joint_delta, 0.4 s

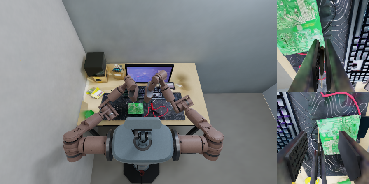R joints -36 104 64 -74 26 118 140, 442 -33 166, 2 21 -98, -99 14 1, 40. L joints -137 -111 138 -74 -32 109 -144, 460 35 132, -2 -20 -98, 99 -15 1, 6. Camera -154 14 1321, 50 1 -86, -1 -100 -1

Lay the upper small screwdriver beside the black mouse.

R506494492502509497503501 L490499533509472481469494
